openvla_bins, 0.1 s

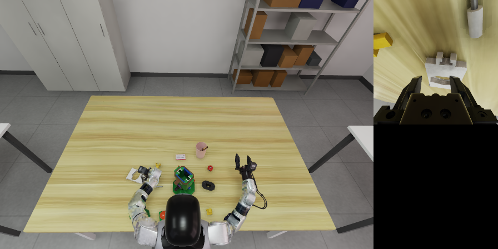R 305 175 984, -1 -81 58, -93 -20 -30, 66. L -257 315 1128, -51 27 82, -35 80 -48, 44. Camera 1116, 3 -65 -76

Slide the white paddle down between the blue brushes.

128 128 128 128 128 128 200 133 131 128 120 129 126 133
